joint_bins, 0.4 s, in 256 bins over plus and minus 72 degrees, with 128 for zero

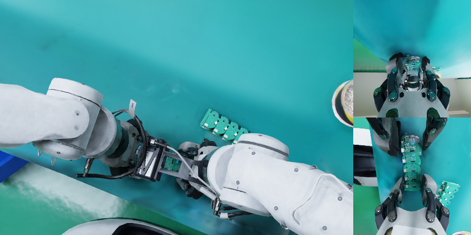R joints -3 -67 -31 -93 -25 -13 33, 324 10 12, -3 41 -91, 100 8 0, 45. L joints 23 -46 9 -102 -140 16 39, 315 91 12, 4 -38 -92, 100 10 0, 44. Camera 246 -3 921, 17 7 -98, 37 -93 0

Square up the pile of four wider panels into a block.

128 128 128 128 128 128 128 73 128 128 128 128 128 128 128 73
